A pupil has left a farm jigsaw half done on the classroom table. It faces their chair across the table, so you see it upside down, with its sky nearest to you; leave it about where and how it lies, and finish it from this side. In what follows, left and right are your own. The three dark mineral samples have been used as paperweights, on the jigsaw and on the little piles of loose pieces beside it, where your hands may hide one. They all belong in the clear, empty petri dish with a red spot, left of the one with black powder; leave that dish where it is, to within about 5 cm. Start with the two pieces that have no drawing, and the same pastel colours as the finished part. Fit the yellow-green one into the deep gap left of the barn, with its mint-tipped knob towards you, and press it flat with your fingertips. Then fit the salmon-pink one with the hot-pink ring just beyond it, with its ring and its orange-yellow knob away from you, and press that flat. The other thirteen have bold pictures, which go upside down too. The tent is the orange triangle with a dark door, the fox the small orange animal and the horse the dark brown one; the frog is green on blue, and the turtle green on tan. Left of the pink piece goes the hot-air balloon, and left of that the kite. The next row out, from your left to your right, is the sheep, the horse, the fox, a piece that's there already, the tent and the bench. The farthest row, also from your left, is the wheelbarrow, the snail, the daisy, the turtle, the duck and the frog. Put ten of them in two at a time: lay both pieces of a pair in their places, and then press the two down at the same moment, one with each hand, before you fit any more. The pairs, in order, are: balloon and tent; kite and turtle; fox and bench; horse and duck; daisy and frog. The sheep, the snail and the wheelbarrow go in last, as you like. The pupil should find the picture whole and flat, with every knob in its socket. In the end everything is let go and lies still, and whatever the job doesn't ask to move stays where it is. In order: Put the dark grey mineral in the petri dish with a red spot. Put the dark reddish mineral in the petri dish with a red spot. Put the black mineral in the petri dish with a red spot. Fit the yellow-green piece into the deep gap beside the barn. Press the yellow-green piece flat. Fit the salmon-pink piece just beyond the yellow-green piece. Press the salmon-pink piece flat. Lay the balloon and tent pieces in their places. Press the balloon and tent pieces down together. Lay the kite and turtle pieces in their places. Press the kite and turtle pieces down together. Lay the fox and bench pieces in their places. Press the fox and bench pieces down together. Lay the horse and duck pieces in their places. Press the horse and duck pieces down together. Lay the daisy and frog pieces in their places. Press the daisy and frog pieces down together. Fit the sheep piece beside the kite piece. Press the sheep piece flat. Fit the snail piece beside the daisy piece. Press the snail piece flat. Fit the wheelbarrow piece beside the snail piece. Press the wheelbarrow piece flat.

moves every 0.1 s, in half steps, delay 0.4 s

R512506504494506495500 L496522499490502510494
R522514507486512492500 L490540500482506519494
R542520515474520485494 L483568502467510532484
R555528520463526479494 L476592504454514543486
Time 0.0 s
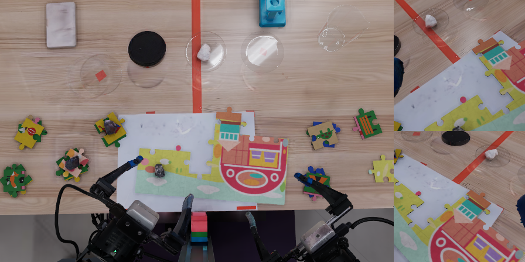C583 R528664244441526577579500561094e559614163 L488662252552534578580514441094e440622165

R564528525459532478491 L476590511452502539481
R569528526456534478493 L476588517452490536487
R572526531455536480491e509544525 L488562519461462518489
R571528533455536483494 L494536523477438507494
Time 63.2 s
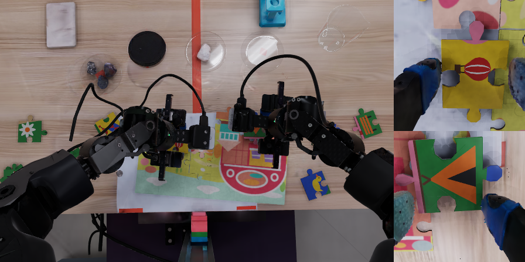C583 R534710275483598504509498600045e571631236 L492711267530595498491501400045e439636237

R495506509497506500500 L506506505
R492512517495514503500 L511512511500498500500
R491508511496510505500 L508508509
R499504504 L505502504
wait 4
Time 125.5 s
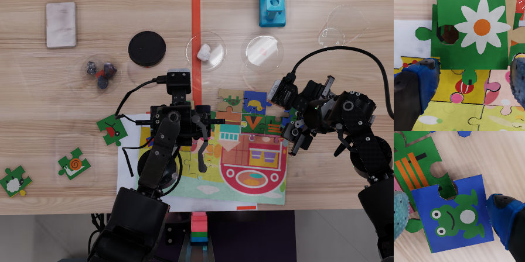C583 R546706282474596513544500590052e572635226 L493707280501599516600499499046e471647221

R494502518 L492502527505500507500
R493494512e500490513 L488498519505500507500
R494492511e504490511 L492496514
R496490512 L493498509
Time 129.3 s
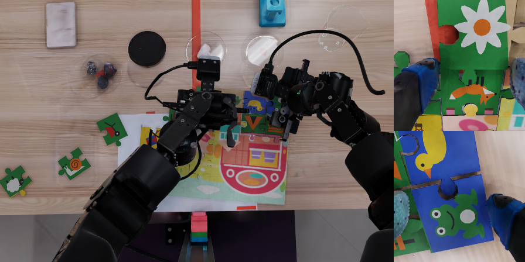C583 R540712289470595510531500595052e567631240 L503713288501598520600501491046e471641237

hold
hold
hold
hold
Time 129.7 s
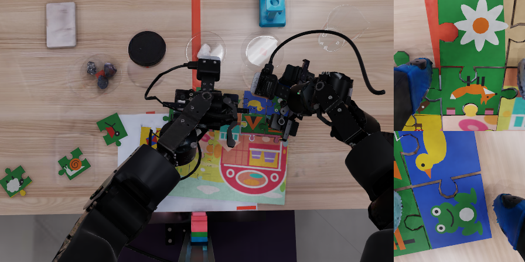C583 R540712289470595510531500595062e567631240 L503713288501598520600501491056e471641237

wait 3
R500496500500500500493 L500496503500500500493
R502492501500500500493 L501492506500500500493
R503492502500500500480 L504494511503500500482
R508496503500502500483 L504496514503500500485
R508498503500502503474 L501498518502500501477
R508498503500502503481e507490508 L501498521504498501483
R510500503500502500479 L496494525506500505481
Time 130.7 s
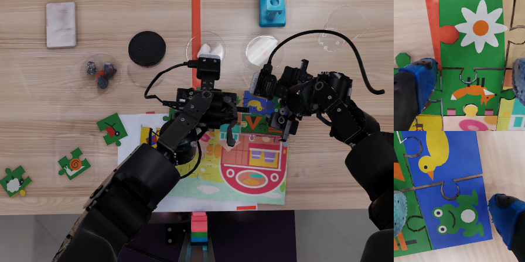C583 R539712289470595509530500595052e567631240 L503712289501598520600501491046e471641238

R510500503501502498487 L498496519503500502489
R508500503502502501491 L497496520505502504492
R506500502 L496496518
R512508494498500496500 L491502505499500504500
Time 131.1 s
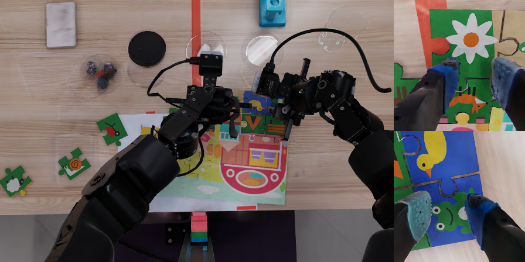C583 R540711289468594509530500595019e568630241 L505713291502598520600499492017e470638242

R519514489496500492500 L487508494496500505500
R525520481496500489500 L484516485493498505500
R527524475494498488500 L484522475491498505500
R519518479495498491500 L489516481492500504500
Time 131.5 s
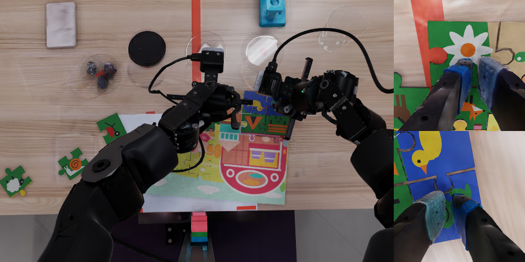C583 R541711289468594510531500595004e568630241 L505713292502598521600500492003e470635246

R516514482496500492500 L492514481493498502500
R516514482496500492500 L491514483493498502500
R514514483495498493500 L491514483493498502500
R514514483495500493500 L491514483493498502500
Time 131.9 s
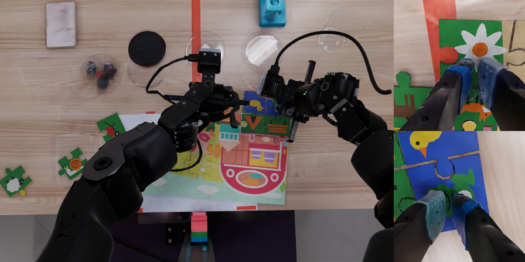C583 R543713288471595509530500595004e568630241 L503714292500598520600502492003e471634246

R515514484495500493500 L491514483493498502500e499512489
R516514482495500493500 L491514483493498502500e499512489
R518514484495500493500 L491514483493498502500e500512487
R511510489497500495500 L501500496500500500500
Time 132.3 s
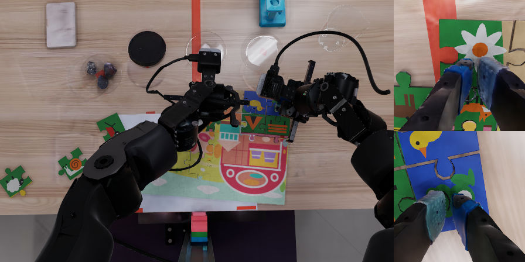C583 R543713288472596509530500595004e568630241 L503714292500598519600502492003e471634247

R508506493498500496500 L508486509504500498500
R501498498500500500500 L483464499505496497505
R493488505502502504500 L460444486505492497505
R490472510503502505500 L412464466504484498510e409564416
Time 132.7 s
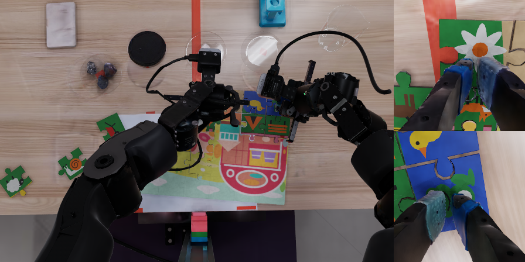C583 R543713288471595509530500595004e568630241 L503714292500598519600502492003e470634247

R490458510503504505500 L387494439498472496509
R509458495502508504509 L378520409489470494512
R523464480502514501509 L377518411491474498508
R537478466500516497515 L373510423496474502512e432512396
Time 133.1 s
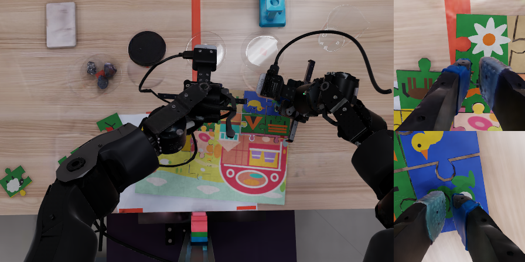C583 R542711288471595509530500595004e569629241 L499705293499597526600503494007e460636244

R532486462497516500511 L374508424498474503509
R533488465499516502515 L375508422496476502512
R534490466498516499511 L374506424498476503508
R534492463498516499515e532472472 L372502427499476504512e471482401
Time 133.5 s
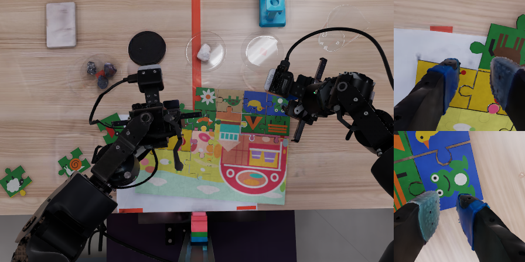C583 R545704287470595513537499593014e576626236 L476704281497597524599500513022e445645224

R533490465498516499511e529470472 L374502424496478505509e487480403
R536492464497514498514 L381506419494474501512
R529492469498514499510 L385506420494476501508
R528492471498514499512 L376502425496476505512
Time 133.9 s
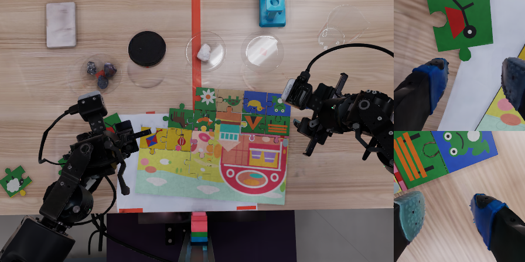C583 R552701281472595516547499588033e583623229 L452704270493597524595499530037e434642207

R524492473499514502508 L377500426496476505508e492470445
R521492476499512502509 L386502428495478506510e498476458
R520494478500510500506 L398504435496478502507
R515494484500508500507 L423512449497484500507
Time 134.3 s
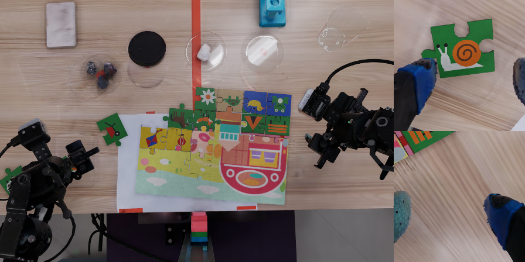C583 R559699275476595518555499583051e588617224 L429704258490597523589498546053e431638192

R515496484499508502505 L433516462496488505500
R511496489 L466516481496494502500
R511496489 L487512497
R505498494 L498504506
